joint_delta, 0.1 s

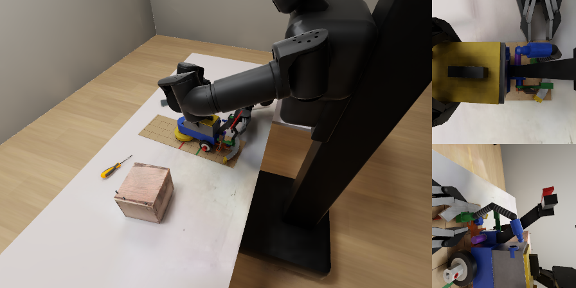R joints 12 -32 29 -78 -13 -28 56, 208 -73 76, 7 97 -25, 99 -10 -10, 38. L joints -75 18 -102 -83 -28 -27 -68, 375 -8 149, 1 -1 -100, 15 99 -1, 80. Camera 57 743 851, 21 -65 -73, -95 -31 0

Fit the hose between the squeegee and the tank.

R508482498443427606526503 L500500500500500500500459
